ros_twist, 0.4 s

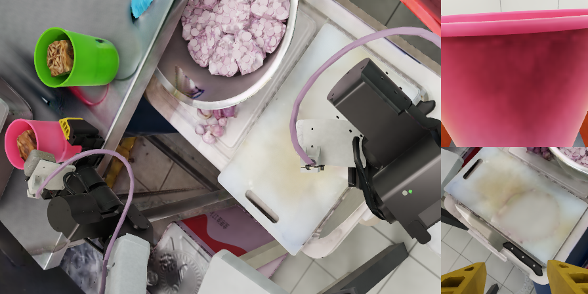R 261 -54 249, 20 59 -78, 94 -34 -2, 47. L 454 490 241, 87 50 -3, 50 -87 -1, 93. Camera 212 -288 960, 14 52 -85, -31 -79 -53

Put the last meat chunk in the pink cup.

right_twist: {linear: {x: 0.000, y: 0.000, z: 0.000}, angular: {x: 0.00, y: 0.00, z: 0.00}}
right_gripper: {position: 0.048}
left_twist: {linear: {x: -0.137, y: -0.079, z: 0.087}, angular: {x: -0.01, y: 0.05, z: 0.00}}
left_gripper: {position: 0.094}
